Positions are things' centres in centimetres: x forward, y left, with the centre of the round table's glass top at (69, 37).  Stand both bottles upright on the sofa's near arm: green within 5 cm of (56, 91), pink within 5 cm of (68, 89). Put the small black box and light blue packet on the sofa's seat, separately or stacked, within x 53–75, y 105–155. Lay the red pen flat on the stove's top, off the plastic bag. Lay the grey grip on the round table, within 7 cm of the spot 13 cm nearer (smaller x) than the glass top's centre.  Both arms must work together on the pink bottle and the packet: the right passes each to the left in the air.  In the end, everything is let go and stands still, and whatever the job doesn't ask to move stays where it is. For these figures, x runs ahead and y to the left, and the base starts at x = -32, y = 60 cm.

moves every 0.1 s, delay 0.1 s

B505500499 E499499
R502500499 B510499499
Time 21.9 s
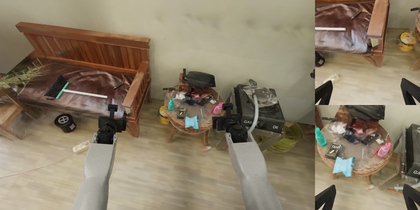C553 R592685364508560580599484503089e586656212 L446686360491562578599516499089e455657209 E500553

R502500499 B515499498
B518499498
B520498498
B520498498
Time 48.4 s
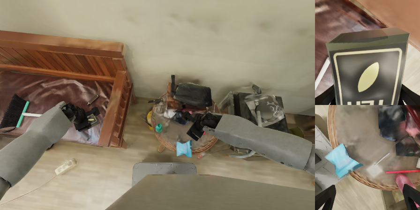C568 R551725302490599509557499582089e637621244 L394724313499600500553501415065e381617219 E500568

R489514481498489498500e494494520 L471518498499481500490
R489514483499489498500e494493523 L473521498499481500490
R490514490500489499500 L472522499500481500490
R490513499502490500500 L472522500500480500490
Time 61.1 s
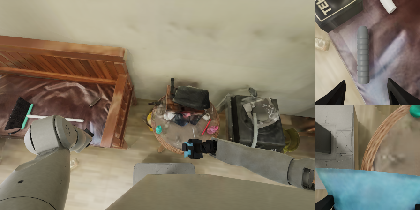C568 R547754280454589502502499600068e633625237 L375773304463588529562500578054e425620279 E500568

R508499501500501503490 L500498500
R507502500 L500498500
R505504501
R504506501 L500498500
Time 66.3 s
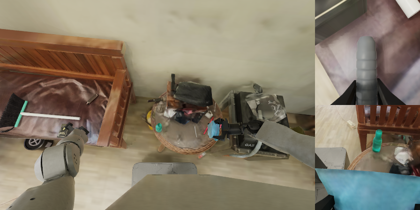C569 R567711292413548503504500600067e650604225 L360773308463588531563499578026e426637245 E500568

R508495504500500505490 L504477485499502500490e522535409
R509495507500500504490 L508468482499503500490e522530408
R505495505500500503490 L507471485e518521428
R505495507501500503490 L505460493502504502490e515516431
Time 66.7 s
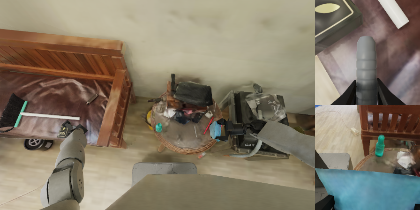C569 R571709292410544503503501600067e652604225 L363768304464588530564500577026e431643227 E500568

R506494508501500504490 L507456494502506503490e512511436
R506494507501500505490 L507461496503507503490e509507447
R506496507501501503490 L507465496503507503490e505504456
R504497504501500503490 L507474494502506502490
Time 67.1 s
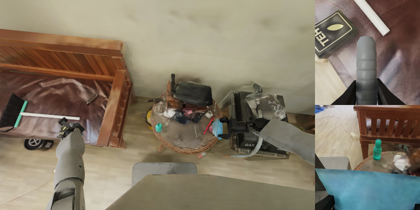C569 R574706295408540504504501600067e652604226 L365751305463585537570499572026e434646209 E500568

R503497503 L507481494501506502490
R502497504 L506485496501505501490
R502498504500500501490 L505490499501503501490
R502498504500500502490e497506496 L503491500501503501490
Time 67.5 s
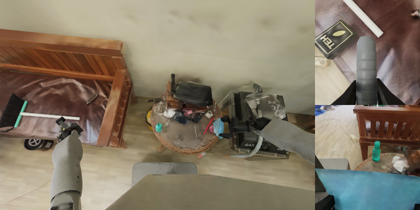C569 R575705295407538503504501600067e652604226 L367744303464584540574500567026e434646200 E500568

R503499504e497507496 L503493499
R502501502501501502490 L503493500501502501490
R499503495 L503495498501502501490
R498502496 L503495498
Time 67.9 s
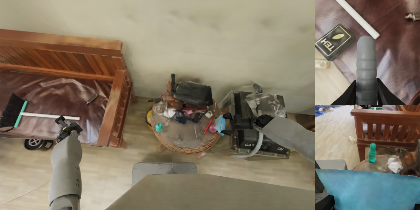C569 R577703298407536504504499600067e652604225 L367741304464583542575500566026e434645197 E500568

R500501499 L503495499500502500490
R501500500500499502490 L503495500500503500490
L502498500
R500502501
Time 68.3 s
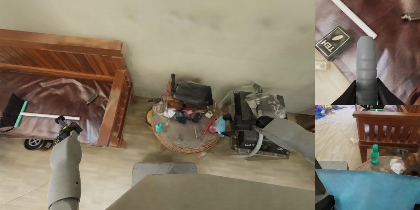C569 R577703297406535503504500600067e652605225 L369738304465583543577500564026e434645195 E500568

R498502501 L500502498
R498501500 L500502499
R498501500 L500502499
R499501500
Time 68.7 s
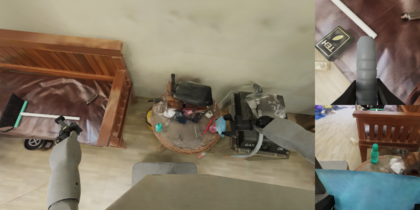C569 R577703297406535503504500600067e651605225 L369738303465583543577500563026e434645194 E500568

R498501500
R499502500
R499502500
R499502500
R500502500
R500502500 L500502500
R500503500
R500503500
R500502500
L500502500
R501502500 L500502500
R501502500 L500502500
R501502500 L500502500
R501502500 L500502500
R500502500 L500502500
R500502500 L500502500
R500502500 L500502500
R500502500 L500502500
L500502500
R500502500 L508492499
R500502500 L516482499
R500502500 L525471498
